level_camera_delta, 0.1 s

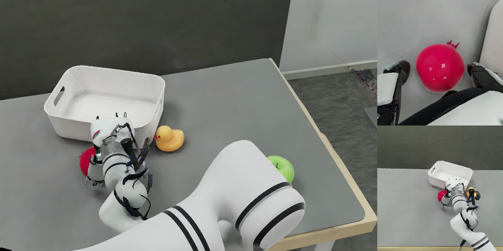R -213 826 690, -29 95 15, 1 -15 99, 90, tips 27 11 155, 25 128 165, 3 66 88, -17 69 82, -37 70 77. Camera 861, 0 71 70, 100 0 0

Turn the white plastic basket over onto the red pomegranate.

R508473496500500500505
